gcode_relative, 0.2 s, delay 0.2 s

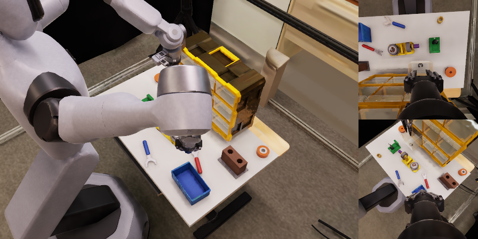R 342 -260 170, 17 20 -97, 77 -64 0, 0. L 526 73 123, 3 0 -100, 0 100 0, 41. Camera -55 -728 1128, 38 50 -78, 79 -61 0

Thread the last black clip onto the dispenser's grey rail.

T2 G91 G1 X0.3 Y0.2 Z-22.0 A-0.2 B-1.7 C0.0 S42.1
